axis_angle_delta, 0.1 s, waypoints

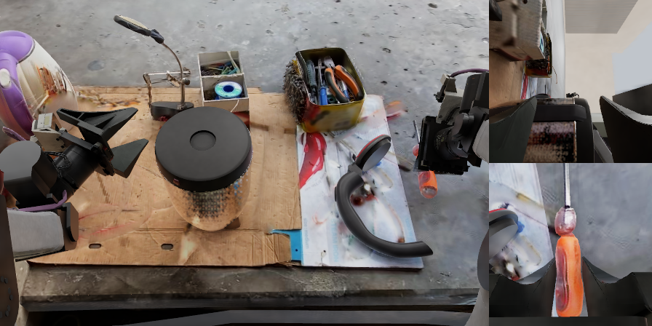R 459 -358 53, 54 -3 -84, -15 -99 -6, 30. L 454 202 178, 88 -47 1, 0 2 100, 79. Camera 2 1 705, 58 1 -81, 0 -100 -1

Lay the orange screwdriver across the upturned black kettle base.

right position: 1.0 0.0 7.0; rotation: -0.55 -0.83 -0.09 6.2; gripper: 0.0
left position: 0.0 0.0 0.0; rotation: -0.16 0.10 -0.98 0.3; gripper: 7.8
